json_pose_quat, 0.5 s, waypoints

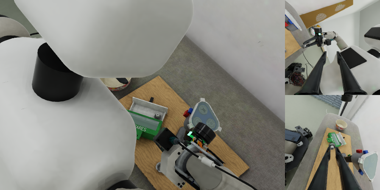R 187 -28 153, 1 86 -51, 95 15 27, 9. L 173 95 275, 4 -99 10, -27 8 96, 25. Camera -46 -261 819, 34 44 -83, 79 -61 0
{"right": {"position": [0.187, -0.028, 0.153], "rotation": [0.288, -0.510, -0.703, -0.403], "gripper": 0.009}, "left": {"position": [0.173, 0.095, 0.275], "rotation": [0.731, 0.668, -0.075, 0.115], "gripper": 0.025}}

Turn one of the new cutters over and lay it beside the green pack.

{"right": {"position": [0.188, 0.001, 0.106], "rotation": [0.129, -0.528, -0.820, -0.181], "gripper": 0.000}, "left": {"rotation": [0.731, 0.669, -0.076, 0.114], "gripper": 0.024}}
